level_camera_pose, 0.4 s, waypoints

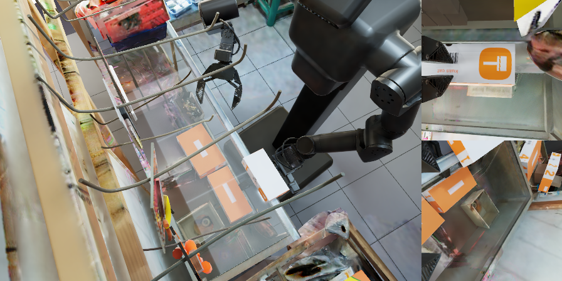R 17 840 473, -17 61 -77, -98 0 22, 103. L 133 1139 279, -88 17 -45, -15 -99 -8, 17. Camera 956, 0 92 40, 100 0 0
R504710368483561423402500522103 L533785320412517455485401492017

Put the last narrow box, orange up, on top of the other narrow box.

R504710369482562423402500522103 L533786320413518455484402492016
